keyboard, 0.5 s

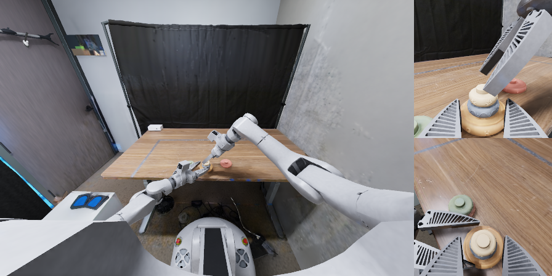R -1 503 610, -47 82 33, 57 0 82, 70. L -27 549 598, 63 21 75, 76 0 -65, 74. Base. Camera 588, 0 49 87, 100 1 0

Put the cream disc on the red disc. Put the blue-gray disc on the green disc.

R> a13 f23 w6 L> d14 f7 w17
